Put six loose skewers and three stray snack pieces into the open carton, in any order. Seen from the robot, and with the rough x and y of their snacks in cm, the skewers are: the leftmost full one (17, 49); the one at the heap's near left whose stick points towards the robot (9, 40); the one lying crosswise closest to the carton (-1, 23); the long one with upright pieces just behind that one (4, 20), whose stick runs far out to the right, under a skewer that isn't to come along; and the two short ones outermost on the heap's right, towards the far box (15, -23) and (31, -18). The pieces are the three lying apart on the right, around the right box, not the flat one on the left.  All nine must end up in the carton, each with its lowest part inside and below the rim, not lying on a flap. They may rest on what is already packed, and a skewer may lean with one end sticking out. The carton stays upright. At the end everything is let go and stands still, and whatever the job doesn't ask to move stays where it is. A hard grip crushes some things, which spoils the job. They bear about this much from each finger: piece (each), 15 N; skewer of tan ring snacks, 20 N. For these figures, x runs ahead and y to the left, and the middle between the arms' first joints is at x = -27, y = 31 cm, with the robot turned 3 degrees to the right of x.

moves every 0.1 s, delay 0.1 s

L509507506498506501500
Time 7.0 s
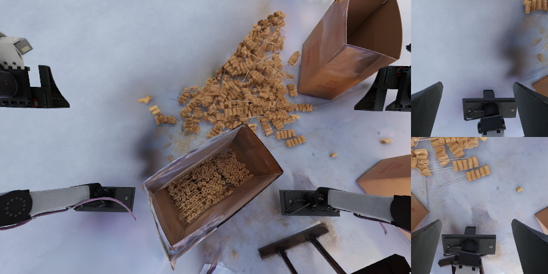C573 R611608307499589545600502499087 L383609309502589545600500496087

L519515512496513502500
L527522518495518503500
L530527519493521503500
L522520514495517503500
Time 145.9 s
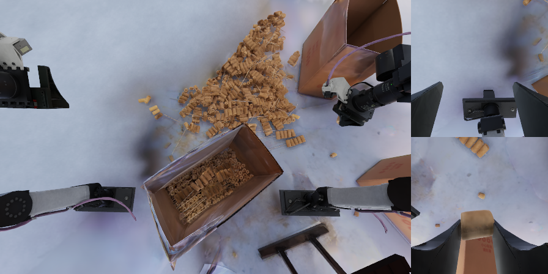C573 R612638308490599508549498587036 L383609309502589545600500496087

R467486491503494502500
R465485489502494502500
R459483487502492502500
R468486491502494502500
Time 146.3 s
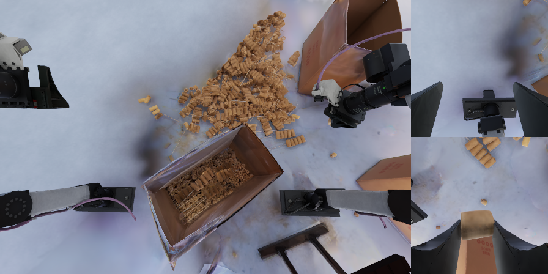C573 R600634304488599509542497591036 L383609309502589545600500496087

R468484492503494502500
R466482491504494502500
R459478489505492503500
R469479492506495503500
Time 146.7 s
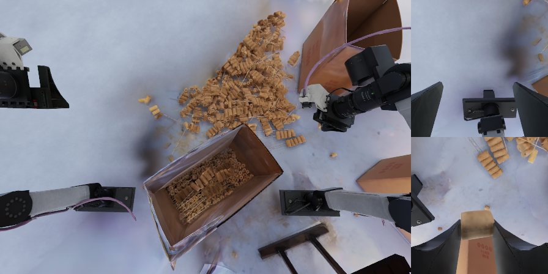C573 R589631300486599507534498594036 L383609309502589545600500496087

R469480491505495503500
R466480489505494503500
R460479487505492503500
R469481490505494503500
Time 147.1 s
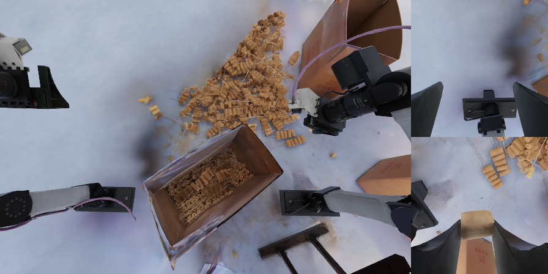C573 R578627297483598509526495597036 L383609309502589545600500496087

R470482489505494503500
R468482486505493502500
R462480484505492503500
R472482489505495502500
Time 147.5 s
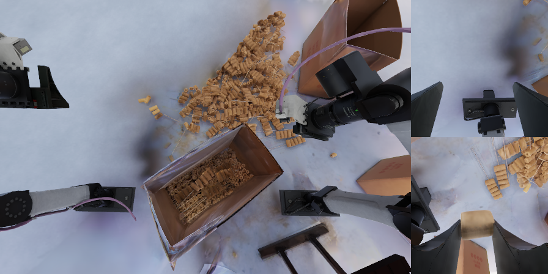C573 R566623292479597510516493598035 L383609309502589545600500496087

R472484489505495502500
R469486487505494501500
R463486484505492501500
R472489490504495500500
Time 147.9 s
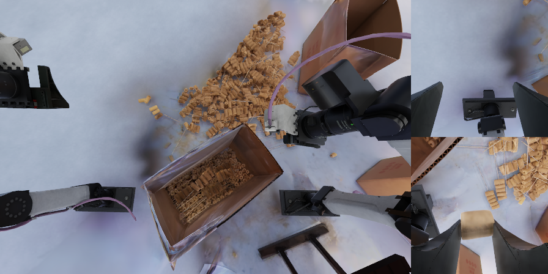C573 R556618286475596512507490599035 L383609309502589545600500496087

R472493490503495499500
R468494488504494499500
R462494485504491500500
R470494490504494500500
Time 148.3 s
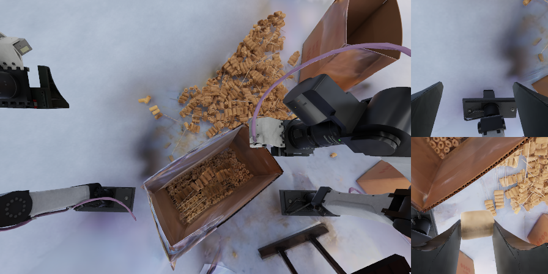C573 R546617280473596511498488599035 L383609309502589545600500496087

R469499492505494500500
R465503490505492500500
R459507488506490499500
R468505492505493499500
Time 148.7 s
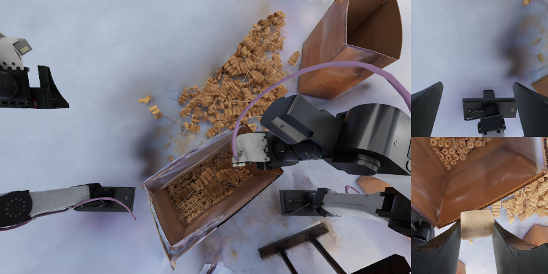C573 R536618274472596510488486598035 L383609309502589545600500496087

R472513496505494498500
R473520499505493498500
R472530497505491496500
R480530498503493493500
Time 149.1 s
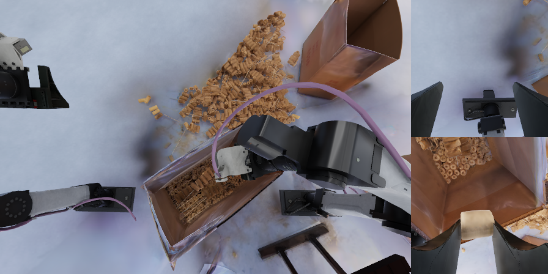C573 R526622271471595511480483596035 L383609309502589545600500496087

R485534500503492492500
R487537503504492493500
R488544502504490492500
R491536501503491492500
